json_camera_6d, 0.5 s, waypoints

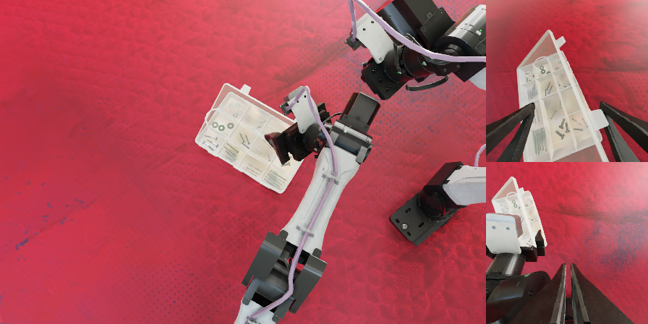R 235 -161 756, -22 -2 97, 74 -66 15, 7. L 93 -77 885, -53 -29 80, 77 -55 32, 90. Camera 923, 0 -29 -96
{"right": {"position": [0.235, -0.161, 0.756], "rotation": [-0.639, -0.752, -0.164, 0.737, -0.659, 0.150], "gripper": 0.007}, "left": {"position": [0.093, -0.077, 0.885], "rotation": [-0.344, -0.784, -0.516, 0.775, -0.547, 0.316], "gripper": 0.090}}

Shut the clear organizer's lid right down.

{"right": {"position": [0.235, -0.161, 0.756], "rotation": [-0.639, -0.752, -0.164, 0.737, -0.659, 0.150], "gripper": 0.006}, "left": {"position": [0.103, -0.069, 0.923], "rotation": [-0.325, -0.784, -0.528, 0.778, -0.540, 0.322], "gripper": 0.090}}
